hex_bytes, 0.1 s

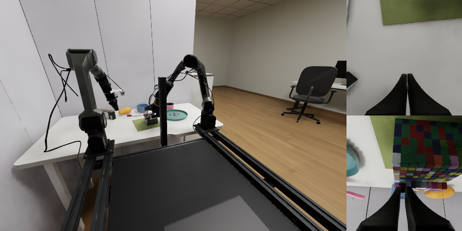R -145 355 904, -33 71 62, -87 2 -49, 6. L -391 308 840, 23 97 9, 42 -2 -91, 0. Camera 442, 0 39 92, 100 0 0

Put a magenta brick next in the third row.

800800800800800800F9B800800800800800800FFF
